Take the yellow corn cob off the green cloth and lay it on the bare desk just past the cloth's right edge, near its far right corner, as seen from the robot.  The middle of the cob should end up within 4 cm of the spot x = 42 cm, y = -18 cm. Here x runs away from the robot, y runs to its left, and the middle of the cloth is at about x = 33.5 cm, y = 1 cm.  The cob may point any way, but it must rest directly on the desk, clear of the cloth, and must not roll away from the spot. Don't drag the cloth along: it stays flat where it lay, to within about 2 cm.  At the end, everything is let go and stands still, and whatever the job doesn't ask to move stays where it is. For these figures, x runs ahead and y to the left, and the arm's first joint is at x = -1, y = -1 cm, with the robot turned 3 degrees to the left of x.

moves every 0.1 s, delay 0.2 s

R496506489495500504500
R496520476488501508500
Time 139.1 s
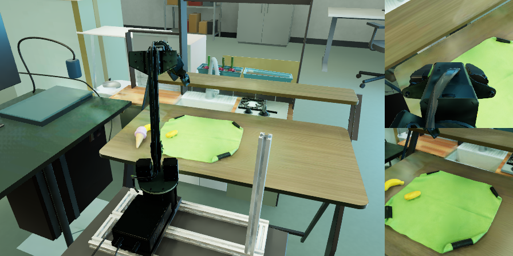C529 R491591506535584542433491573056

R494523469487501510500
R494525466488501509500
R496521471490501506500
R496521472490501506500
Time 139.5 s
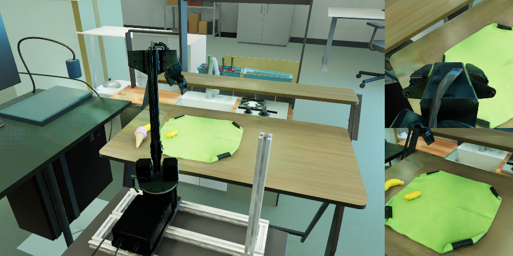C529 R487597497525591533432492573056

R494525469489501508500
R495524472489501507500
R497524476490501506500
R497524478491501506500
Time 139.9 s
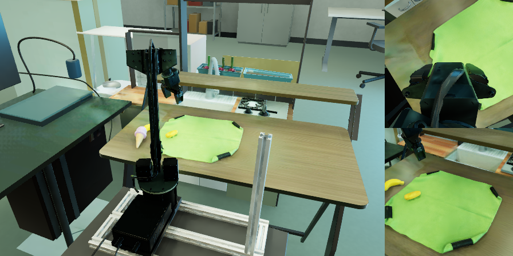C529 R484604487517596522433495574056

R498523479491501506500
R499518483493501505500
R501513489496501503500
R503513491495501503500
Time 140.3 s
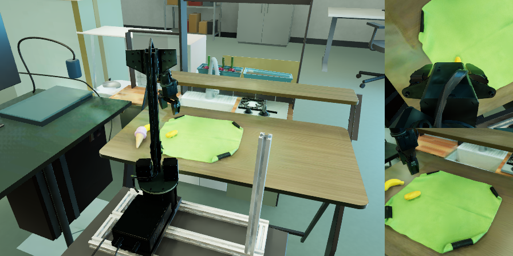C529 R481610481510599512432498573056

R502515491494501504500
R503516491494502504500
R503515492494502503500
R503514493494502503500
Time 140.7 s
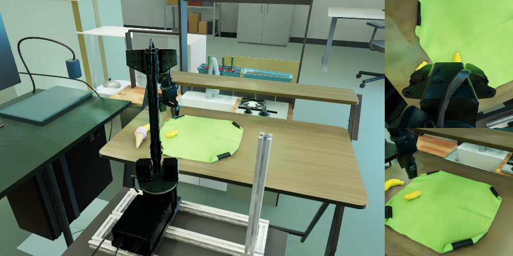C529 R480612479506599511432496573056

R502515492494502503500
R503515493494501503500
R504514492494501503500
R503510493496502502500
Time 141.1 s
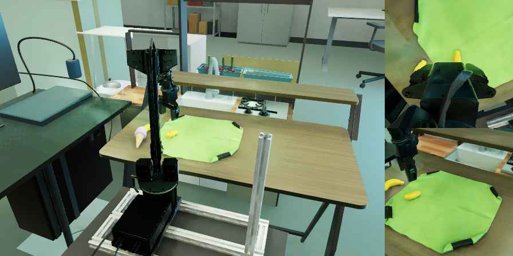C529 R480614479503600508432496573056

R504509494496502501500
R503508494496502501500
R503508494497502501500
R504507495497502501500
R502505496
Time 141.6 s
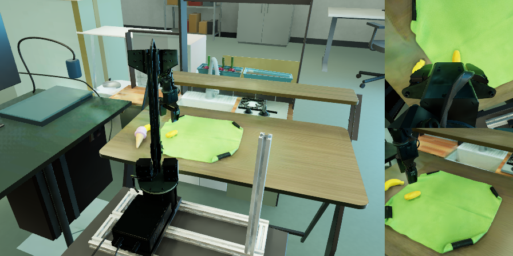C529 R480615478502600506432497573056

R502504497
R500502498
hold
hold
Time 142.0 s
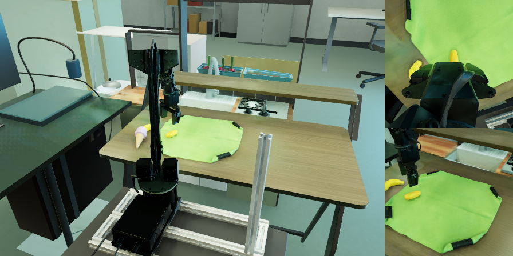C529 R481617477502600504433498574056

hold
R501511499
R501519499
R501521499
R501516499
R501513499
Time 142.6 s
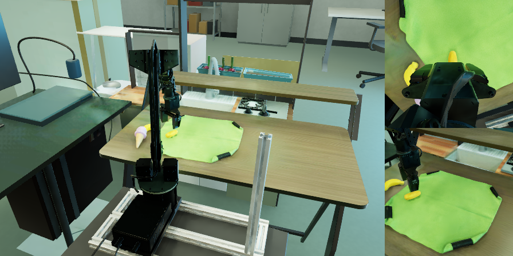C529 R481621477502600503433499574056

R501511499
R501508500
R500507500
R500507501
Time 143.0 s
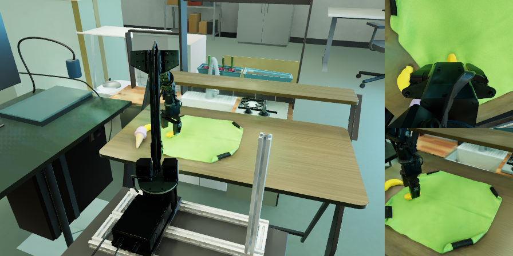C529 R482626476502600503433499574056

R500508500
R501508500
R500505500
R500502501
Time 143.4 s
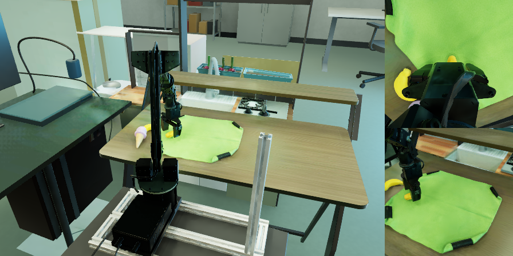C529 R482630477502600503433499574056

hold
hold
hold
R500500501500500500460
R500500501501500500460
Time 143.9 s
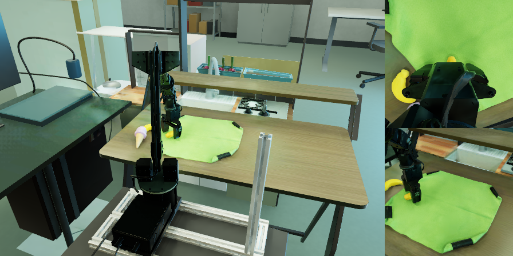C529 R482630476502600503433499574056

R500500500501500500468
R500499501501500500487
R500500500500500500492
R499500500500500500492
